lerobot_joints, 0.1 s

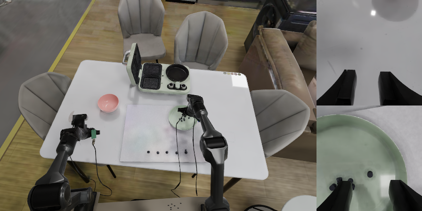R joints 10 132 -113 -4 61 18, 505 -194 58, 23 -2 -97, -9 -100 0, 40. L joints 10 73 -43 -5 36 6, 292 347 143, 47 9 -88, 17 -98 -1, 24. Camera -99 -29 1029, 56 3 -83, 9 -100 3
{"right_j1.pos": 10.4, "right_j2.pos": 131.6, "right_j3.pos": -112.5, "right_j4.pos": -4.1, "right_j5.pos": 61.4, "right_j6.pos": 18.3, "right_grip.pos": 48, "left_j1.pos": 9.5, "left_j2.pos": 73.2, "left_j3.pos": -43.3, "left_j4.pos": -5.0, "left_j5.pos": 35.9, "left_j6.pos": 5.8, "left_grip.pos": 28}

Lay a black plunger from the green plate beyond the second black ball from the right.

{"right_j1.pos": 9.9, "right_j2.pos": 136.8, "right_j3.pos": -119.3, "right_j4.pos": -3.9, "right_j5.pos": 64.5, "right_j6.pos": 20.6, "right_grip.pos": 40, "left_j1.pos": 9.5, "left_j2.pos": 73.2, "left_j3.pos": -43.3, "left_j4.pos": -5.0, "left_j5.pos": 35.9, "left_j6.pos": 5.8, "left_grip.pos": 28}
